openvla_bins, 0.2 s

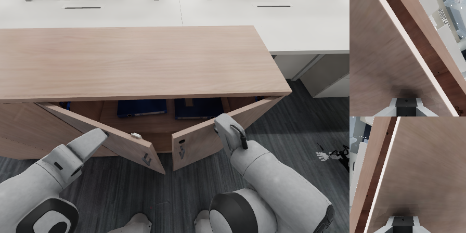R 144 44 446, -37 -49 79, 42 66 62, 0. L -229 67 432, 41 -47 78, 63 -47 -62, 0. Camera 1248, 1 -48 -88

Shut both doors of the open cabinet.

121 112 137 130 126 126 0 136 109 138 126 127 127 0
